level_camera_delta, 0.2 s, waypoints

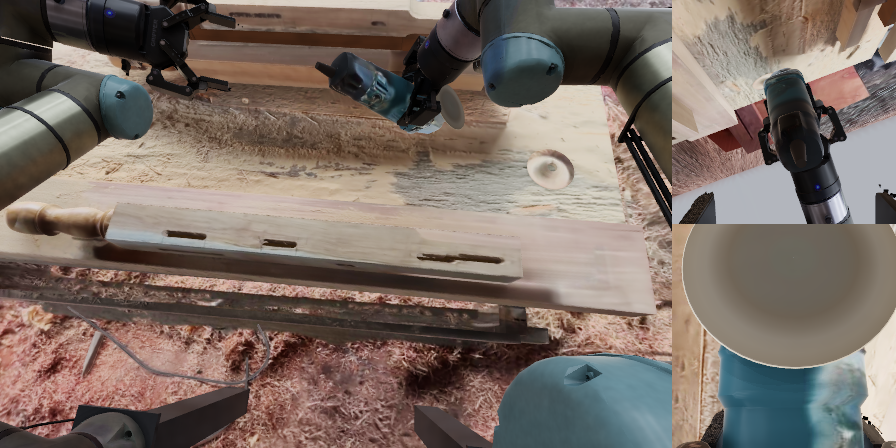R 98 556 428, -35 93 6, 2 7 -100, 68. L -169 403 408, 94 34 -1, 13 -33 93, 88. Camera 750, -4 94 33, 100 4 0

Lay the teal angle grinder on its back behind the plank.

R525530504495506467460 L482492504502503510500
